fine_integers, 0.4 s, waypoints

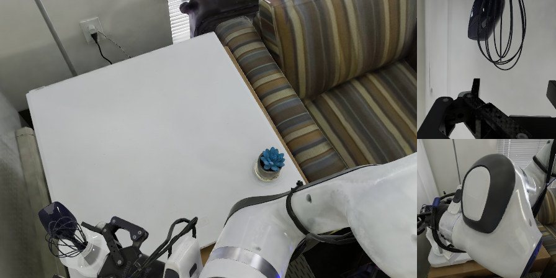R 673 450 285, 97 18 -13, -19 98 -7, 80. Camera 428 435 875, 26 -40 -88, -84 -54 0
67269,45029,28546,-2178,16905,839,7995

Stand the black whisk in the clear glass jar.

64751,43223,31113,-2189,17091,405,7970
